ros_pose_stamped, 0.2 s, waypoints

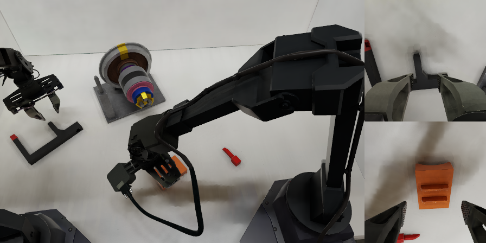R 171 9 82, 12 -15 -98, 89 46 4, 67. L 401 333 78, -1 -2 -100, 51 -86 1, 37. Camera -119 -3 715, 56 -8 -83, -15 -99 -1
right_pose: {position: {x: 0.1713, y: 0.0095, z: 0.0820}, orientation: {x: 0.519, y: 0.850, z: -0.032, w: 0.090}}
right_gripper: {position: 0.0671}
left_pose: {position: {x: 0.4014, y: 0.3327, z: 0.0784}, orientation: {x: 0.965, y: 0.262, z: -0.007, w: 0.008}}
left_gripper: {position: 0.0373}

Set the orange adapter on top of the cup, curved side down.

right_pose: {position: {x: 0.1728, y: 0.0080, z: 0.0766}, orientation: {x: 0.504, y: 0.856, z: -0.058, w: 0.103}}
right_gripper: {position: 0.0676}
left_pose: {position: {x: 0.3941, y: 0.3398, z: 0.0812}, orientation: {x: 0.958, y: 0.288, z: -0.006, w: 0.000}}
left_gripper: {position: 0.0365}
